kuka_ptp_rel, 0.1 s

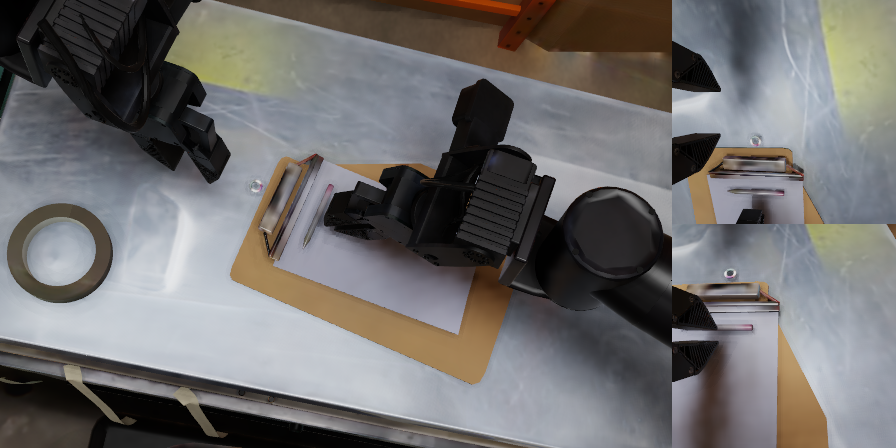R joints -77 -53 93 -117 -158 12 -52, 383 -46 40, 9 41 -91, -19 -89 -42, 10. L joints -78 50 -81 -97 163 56 68, 395 120 83, -6 -27 -96, -21 -94 28, 39. Camera 146 40 860, 27 -10 -96, 18 -97 15

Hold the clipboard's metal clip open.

R: PTP_REL {A1 0.65, A2 -1.30, A3 -0.14, A4 0.03, A5 0.45, A6 0.65, A7 1.87}
R: GRIP(9.4)
L: PTP_REL {A1 -0.23, A2 -1.78, A3 -0.72, A4 -0.46, A5 -0.11, A6 -1.91, A7 1.41}
L: GRIP(33.4)
